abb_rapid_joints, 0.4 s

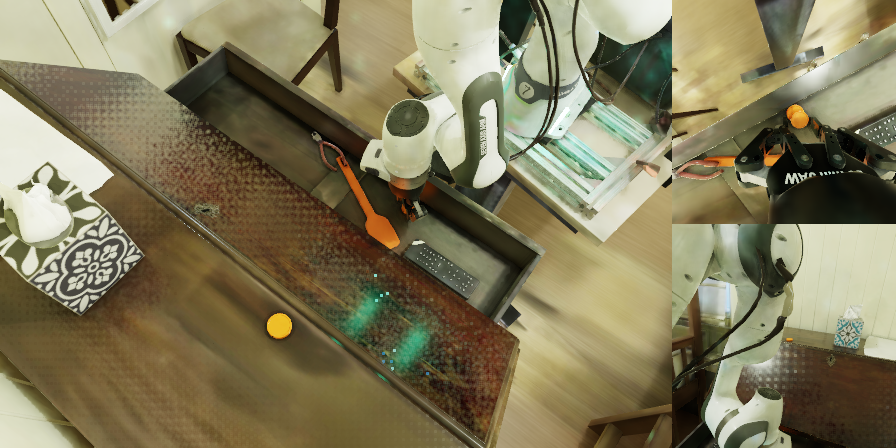R joints -11 35 4 -157 10 185 1, 298 -41 -120, -13 4 -99, 30 95 0, 46. Camera 767 258 885, -29 -33 -90, -76 65 0
MoveAbsJ [-10.6,35.2,3.8,-156.8,10.2,184.8,1.2], vmax, fine, tool0;
g_MoveTo 45.8;

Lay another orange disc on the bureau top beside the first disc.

MoveAbsJ [-10.5,34.5,3.7,-157.2,10.0,184.5,1.2], vmax, fine, tool0;
g_MoveTo 45.9;
